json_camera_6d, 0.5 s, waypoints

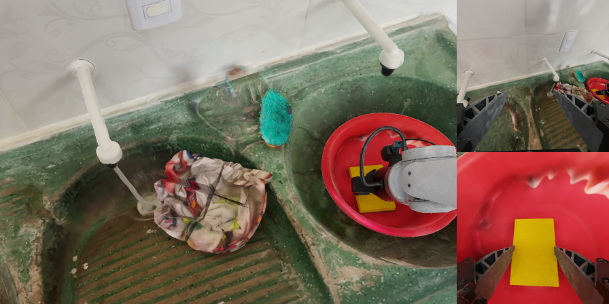R 307 74 919, -2 14 99, 100 -5 3, 64. L -324 85 407, -6 -41 91, 100 -8 2, 83. Camera 729, 0 -50 -86
{"right": {"position": [0.307, 0.074, 0.919], "rotation": [-0.055, -0.989, 0.135, 0.998, -0.052, 0.029], "gripper": 0.064}, "left": {"position": [-0.324, 0.085, 0.407], "rotation": [-0.067, -0.907, -0.416, 0.996, -0.084, 0.022], "gripper": 0.083}}

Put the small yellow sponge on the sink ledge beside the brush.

{"right": {"position": [0.266, -0.003, 0.791], "rotation": [-0.165, -0.981, 0.107, 0.981, -0.152, 0.117], "gripper": 0.058}, "left": {"position": [-0.324, 0.085, 0.407], "rotation": [-0.067, -0.907, -0.416, 0.996, -0.084, 0.022], "gripper": 0.083}}
